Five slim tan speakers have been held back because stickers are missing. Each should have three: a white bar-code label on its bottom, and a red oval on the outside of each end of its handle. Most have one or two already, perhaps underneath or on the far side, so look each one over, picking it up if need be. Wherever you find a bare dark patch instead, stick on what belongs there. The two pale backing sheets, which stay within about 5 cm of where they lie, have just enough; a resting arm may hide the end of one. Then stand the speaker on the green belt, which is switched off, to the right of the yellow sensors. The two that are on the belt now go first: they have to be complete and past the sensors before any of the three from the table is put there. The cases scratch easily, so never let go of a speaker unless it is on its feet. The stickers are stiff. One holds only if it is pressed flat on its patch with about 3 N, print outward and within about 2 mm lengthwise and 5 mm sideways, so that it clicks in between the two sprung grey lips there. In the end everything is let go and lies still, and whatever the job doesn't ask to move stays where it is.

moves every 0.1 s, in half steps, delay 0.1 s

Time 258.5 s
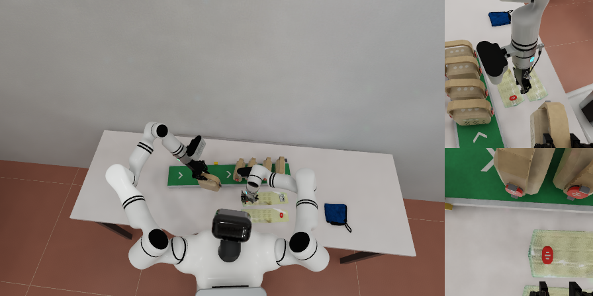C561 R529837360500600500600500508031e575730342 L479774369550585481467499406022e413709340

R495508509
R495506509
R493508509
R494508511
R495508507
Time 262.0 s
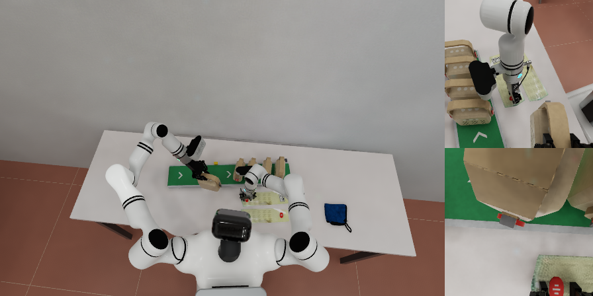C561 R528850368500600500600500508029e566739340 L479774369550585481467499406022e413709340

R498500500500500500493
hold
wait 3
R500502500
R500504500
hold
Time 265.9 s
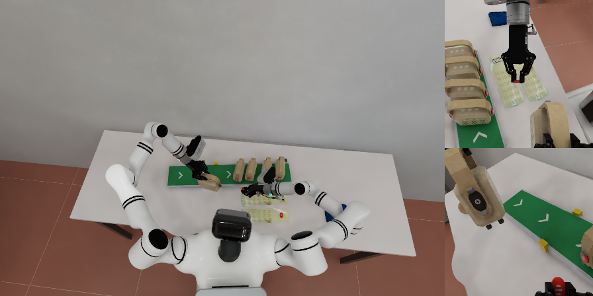C561 R520809366431568524557530577017e612735309 L479774369550585481467499406022e413709340

R480466485522486523500
R478466485522488523500
R475468483524490523500
R473468484526490523500
R473470484525492521500
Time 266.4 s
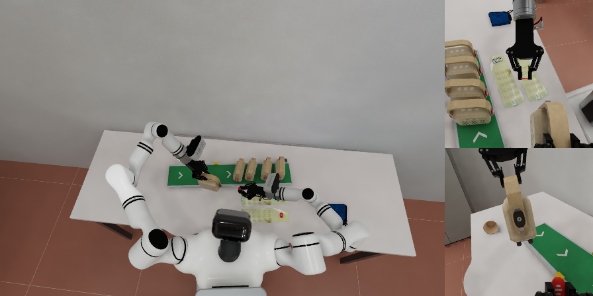C561 R515799364416547529541518590017e610747296 L479774369550585481467499406022e413709340

R472466486525492521500
R474468486525494521500
R474470488523494521500
R480478489516496516500
R487482494510498511500
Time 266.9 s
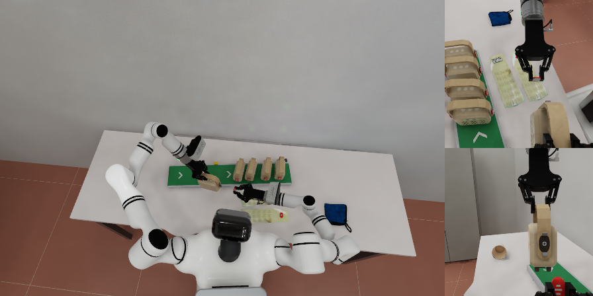C561 R509792360408525531532501595017e603757287 L479774369550585481467499406022e413709340

R493492497505500505500
hold
hold
hold
hold
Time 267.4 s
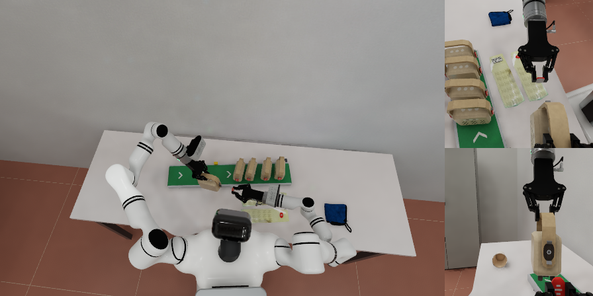C561 R507790360407521532532499595017e600759286 L479774369550585481467499406022e413709340

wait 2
R498496500
R492492503
R490492503
R490492501
R488492502
R488492502
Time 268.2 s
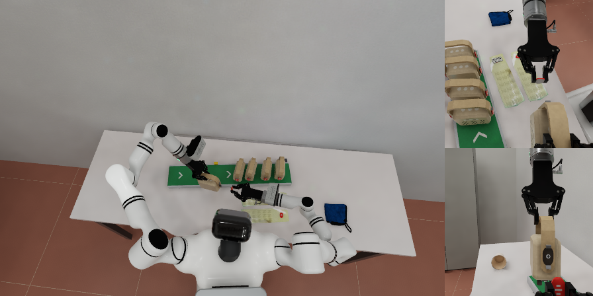C561 R506788360408521532533500595017e600759286 L479774369550585481467499406022e413709340

R488492502
R488490502
R490492501
R488494502500500500500
R486494502
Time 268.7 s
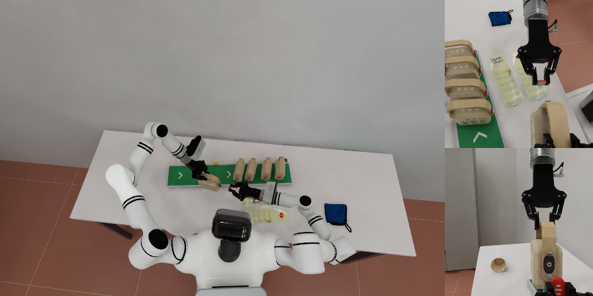C561 R503786361408521532533500595017e600759288 L479774369550585481467499406022e413709340

R488492502
R488492502
R486492502498500500500
R486492500
R486492502
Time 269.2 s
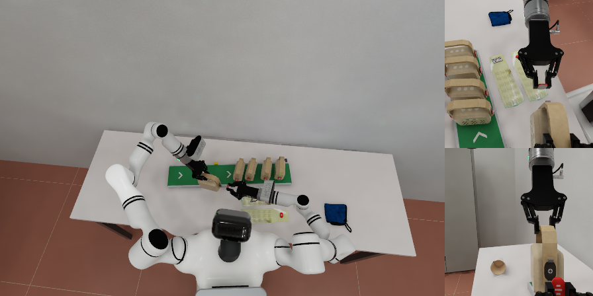C561 R501785362408521532533501594017e600759289 L479774369550585481467499406022e413709340

R486494502
R486494502
R486496502
R484498502
R484498502
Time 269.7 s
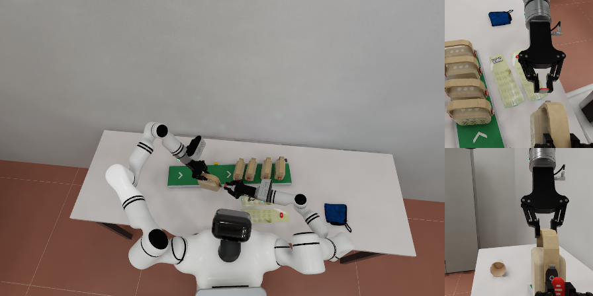C561 R498784363408521532533501594017e600759291 L479774369550585481467499406022e413709340

R486498502
R488500504
R488502502
R490502501
R490502501
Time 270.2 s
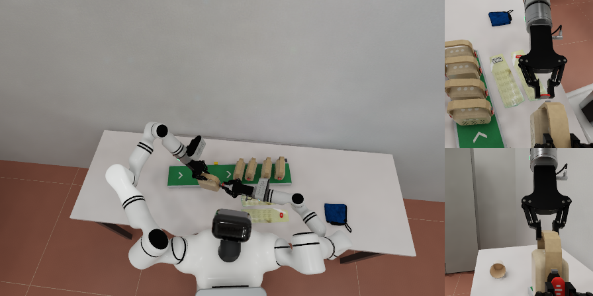C561 R496784364408521532533501594017e599760292 L479774369550585481467499406022e413709340

R492502503
R492502501
R492502501
R492502501
R494502501
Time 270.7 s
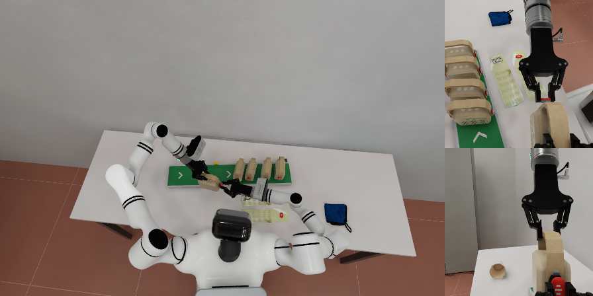C561 R494784364408521532533501594017e598760293 L479774369550585481467499406022e413709340

R494502501
R494502501
R492500501
R492500501
R492502501
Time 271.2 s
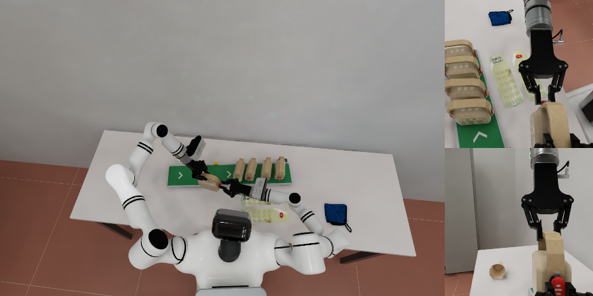C561 R493785365408521532533501594017e597760294 L479774369550585481467499406022e413709340

R494502501
R492502501500500500490
R492502501502500500504
R492502501
R500500500
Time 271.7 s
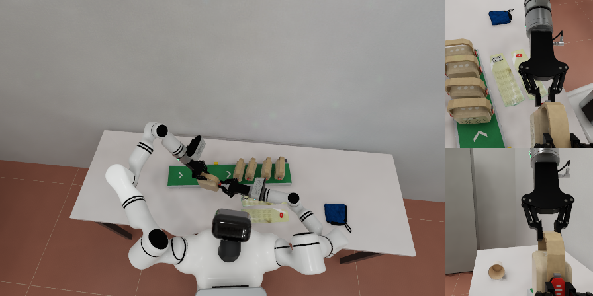C561 R492785365408521532533500594017e597761294 L479774369549585481467499406022e413709340

R500500500 L504498499
L504498499
hold
hold
R500500500500500500514
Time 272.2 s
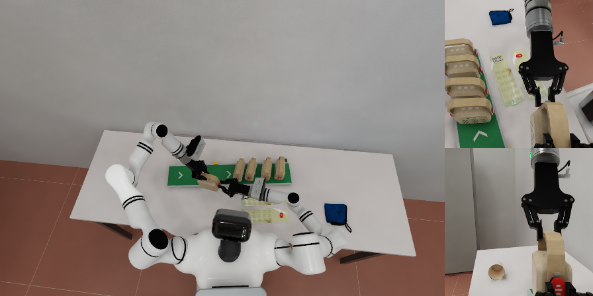C561 R492785365408521532533500594017e597761294 L479774369550585481467499406022e413709340

R500500500500500500511
R498500500500500500507
hold
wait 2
R507498495
R515496492
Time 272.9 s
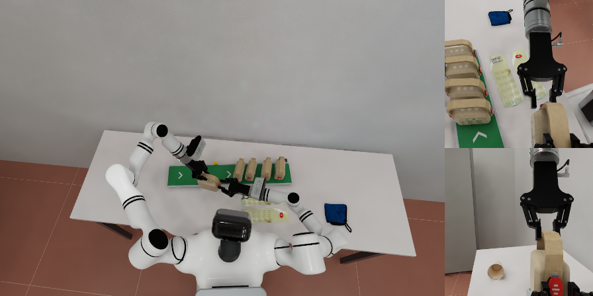C561 R492785365408521533533500594027e597761294 L479774369550585481467498406022e413709340

R534500487
R549506487 L494502499
R543510488 L494502499
R533514491 L494502499
R529516494 L496502501
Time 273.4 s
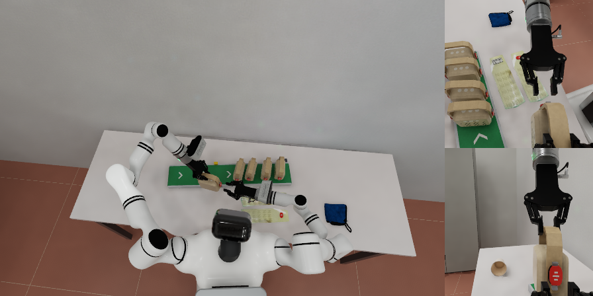C561 R499785362407520532532500595027e599760289 L480773369550584481467499406022e413709340

R527516494
R524514497
R520510497
R516508500
R516508498
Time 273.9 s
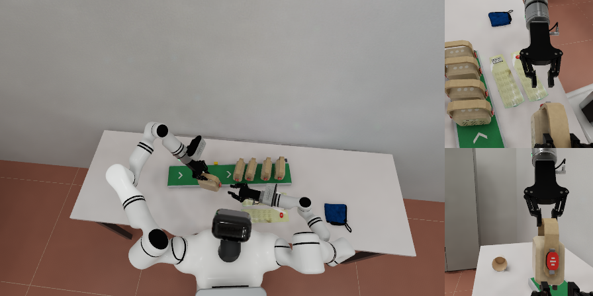C561 R504788360407521532533500595027e599760286 L479774369550585481467499406022e413709340

R516510498
R518510497
R512506500
R508502501
R506500501
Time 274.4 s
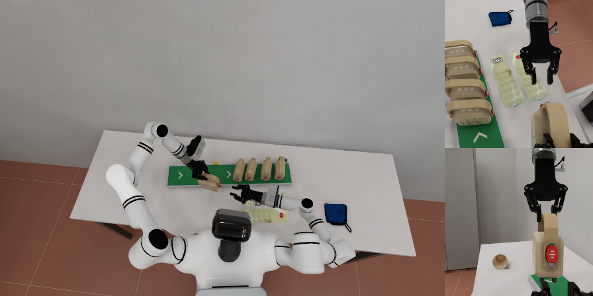C561 R506790359408521532533500595027e600760285 L479774369550585481467499406022e413709340

R505500503
R505500503
R504500501
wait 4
R510504501495502497513 L500500498500498498490
R518506501489502494513 L500500498500496498490
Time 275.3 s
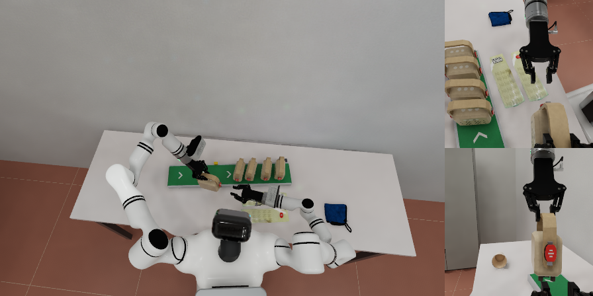C561 R507790359408521532533501594029e601759285 L479774369550585481467499406022e412709340

R537516503482504486508 L502498498495488495490
R551522503475504481500 L501498496493480491490
R563524503472506478500 L497500494488470488490
R565524503472508478500 L495502493486466486490
R567526502472510478500 L495502493484466486490
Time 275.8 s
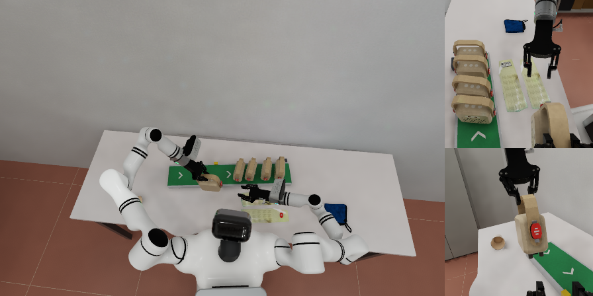C561 R520795360414541530540519589039e610748288 L479773368560579486486493401022e406713335

R567526502472510476500 L495502491484466486490
R567526502472510476500 L497502492484466484490
R567524504474512475500 L495502491481468483490
R567524504474514475500 L495502491479468483490
R565522505476514475500 L497502490479470483490
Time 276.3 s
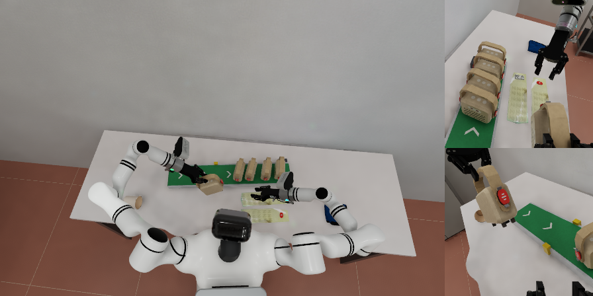C561 R534801360426562526554532578039e618735293 L478774367572569493510479403022e397718326

R565524505476514475500 L497502490479470483490
R563524505476516475500 L499500490477470481490
R564530507478518475500 L501500490477472479490
R562532507480518475500 L501500490477474479490
R557534506480518475500 L501500490475474479490e486518462
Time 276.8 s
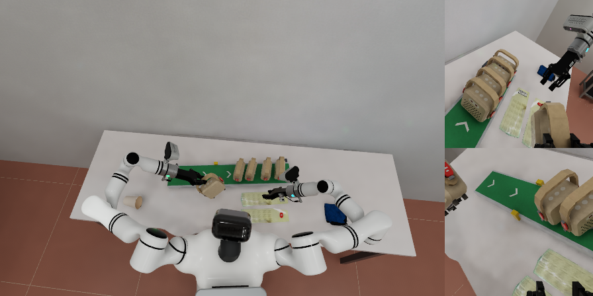C561 R550808360445581519572536559039e620722301 L477774365582557500529458414022e392725316

R553536506480518475500 L501498490475474479490e486518462
R550540507482520474500 L497498490473476480490
R548542507482520474500 L499498490472476478490
R544546508484520474500 L501498490472478476490
R537550507484520474500 L501498490472478476490
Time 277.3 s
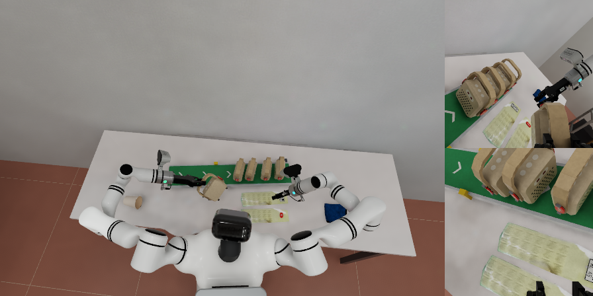C561 R564819360468594511589527536039e617718310 L476774363590543507536434434022e389730307

R531550504486518476500 L501498492472480476490
R527544504489516477500 L501498494477484479490
R519532503491510483500 L501498494484488484490
R513526504494508487500 L503496492486490486490
R512526502496510488500 L501496494486492486490
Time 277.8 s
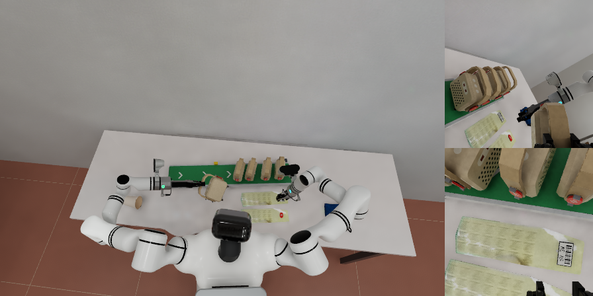C561 R573830361489599504598511517039e611720321 L476774362595529514532417454022e390736301

R512522500497508490500 L501496496486494488490
R508518501497506492500 L503496495489494492490
R508516501497506492500 L503496495493496491490
R504512499497504494500 L501496496495496493490
R504510499497502494500 L503496495493496493490
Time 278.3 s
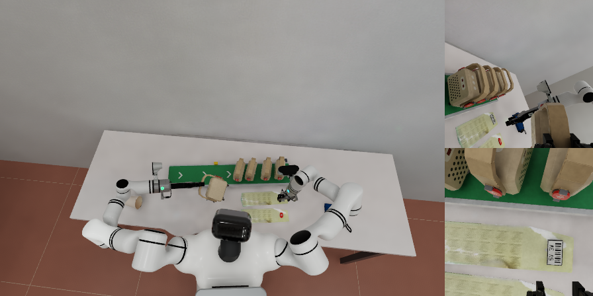C561 R575834361496600501599504511039e608723324 L475775361596524516528412462022e391738299

R506512501497504494500 L503496495493498493490
R508514501497504494500 L503496495493498493490
R506510499499502494500 L504496497495498495490
R502504500 L504494497
L504496497
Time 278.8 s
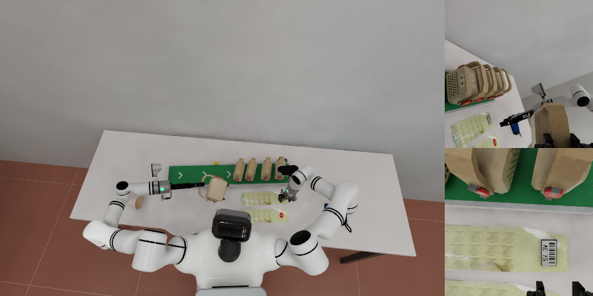C561 R577836361500600500600500508039e606724326 L475775361596522517526410466022e391739298

L502496498
L502496498
L502498498
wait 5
R501504504
R499508508
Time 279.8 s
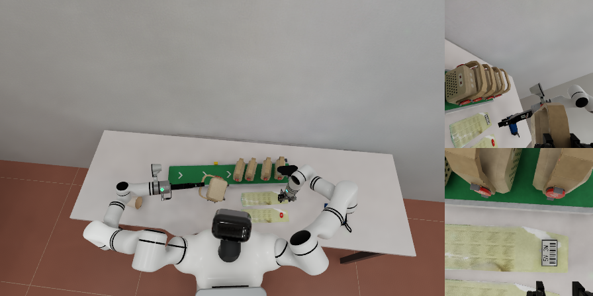C561 R577836362500600500600500509039e605724326 L476774361596521517525409466022e391739298

R499508508
R497508508
R497510510
R497508510
R497508510
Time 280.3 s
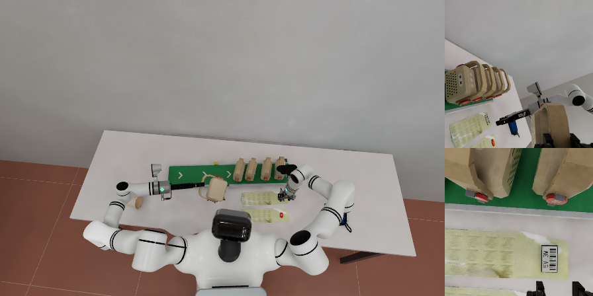C561 R577838364501600500600499509039e604726327 L476774361596521517525409466022e391739298

R498510512
R496508511
R494508511
R496508513
R496508513
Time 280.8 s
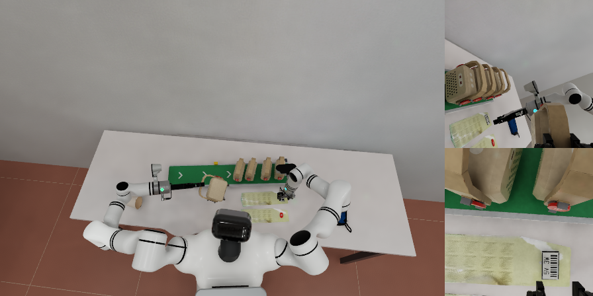C561 R577841366501600500600499509039e602728328 L476774361596521517525409466022e391739298

R496508511
R496510513
R496510511
R494510511
R496510511
